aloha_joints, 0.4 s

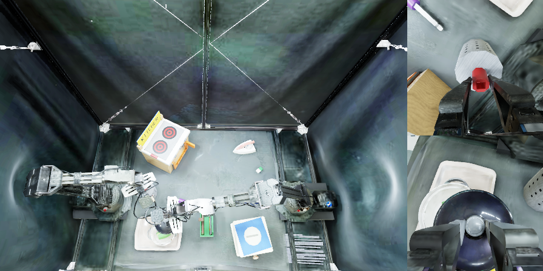R joints 8 38 -31 3 48 -5, -103 170 117, -13 53 -84, 98 22 -1, 25. L joints 9 -30 49 0 70 67, 39 290 122, 0 0 -100, -52 85 0, 26. Camera -219 12 1231, 44 -1 -90, 1 -100 1
[0.155, -0.522, 0.854, 0.008, 1.230, 1.161, 0.38, 0.135, 0.666, -0.540, 0.059, 0.844, -0.090, 0.37]

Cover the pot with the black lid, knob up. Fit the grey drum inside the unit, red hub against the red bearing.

[0.174, -0.571, 0.702, -0.013, 1.406, 1.162, 0.00, 0.223, 0.748, -0.683, -0.007, 0.860, 0.016, 0.00]
